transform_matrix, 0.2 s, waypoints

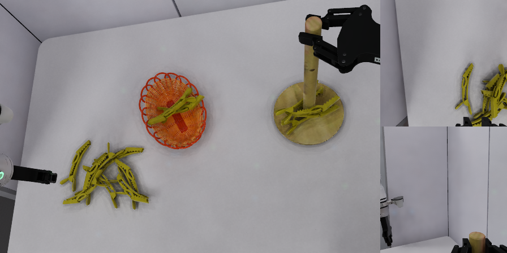R 467 -46 322, 39 91 -9, 92 -40 0, 22. L 330 454 103, 15 -2 -99, -16 -99 0, 22. Camera 144 -12 863, 33 22 -92, 2 -97 -22
right matrix: 0.031 0.918 0.395 0.467 0.080 -0.396 0.915 -0.046 0.996 0.003 -0.086 0.322; gripper: 0.022
left matrix: 0.977 -0.157 0.147 0.330 -0.156 -0.988 -0.021 0.454 0.148 -0.002 -0.989 0.103; gripper: 0.022

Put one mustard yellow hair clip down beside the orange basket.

right matrix: 0.031 0.918 0.396 0.467 0.080 -0.398 0.914 -0.046 0.996 0.003 -0.086 0.322; gripper: 0.000
left matrix: 0.977 -0.154 0.149 0.332 -0.152 -0.988 -0.024 0.454 0.151 0.001 -0.988 0.102; gripper: 0.021
